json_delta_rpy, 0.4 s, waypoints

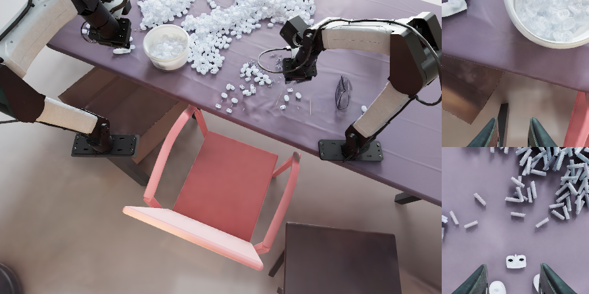R 243 -222 46, 13 3 -99, 9 -100 -2, 37. L 241 312 205, 29 -5 -96, -14 -99 1, 22. Camera -316 11 812, 37 1 -93, 3 -100 0

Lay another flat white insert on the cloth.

{"right": {"position": {"x": -11.2, "y": -3.4, "z": -12.7}, "rotation": {"roll": 0.3, "pitch": 3.9, "yaw": 3.6}, "grip": 0.36}, "left": {"position": {"x": 0.1, "y": 0.1, "z": 0.1}}}
